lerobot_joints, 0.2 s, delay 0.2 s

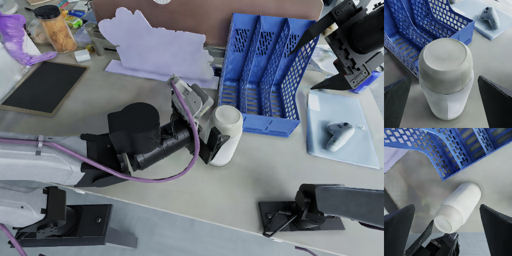R joints -1 70 92 -79 -7 52, 246 -266 297, 54 11 -83, -63 -59 -49, 86. L joints -72 76 34 38 -16 -1, 171 -69 194, 56 -83 -8, -83 -56 0, 87. Camera -85 -5 555, 56 -3 -83, -3 -100 2
{"right_j1.pos": -1.2, "right_j2.pos": 70.0, "right_j3.pos": 92.0, "right_j4.pos": -79.2, "right_j5.pos": -7.0, "right_j6.pos": 52.2, "right_grip.pos": 99, "left_j1.pos": -72.2, "left_j2.pos": 76.2, "left_j3.pos": 33.9, "left_j4.pos": 37.7, "left_j5.pos": -16.2, "left_j6.pos": -1.1, "left_grip.pos": 100}

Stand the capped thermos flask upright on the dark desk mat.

{"right_j1.pos": -1.7, "right_j2.pos": 69.4, "right_j3.pos": 92.4, "right_j4.pos": -79.1, "right_j5.pos": -5.7, "right_j6.pos": 51.4, "right_grip.pos": 100, "left_j1.pos": -72.2, "left_j2.pos": 77.7, "left_j3.pos": 33.3, "left_j4.pos": 38.8, "left_j5.pos": -15.6, "left_j6.pos": -1.2, "left_grip.pos": 100}
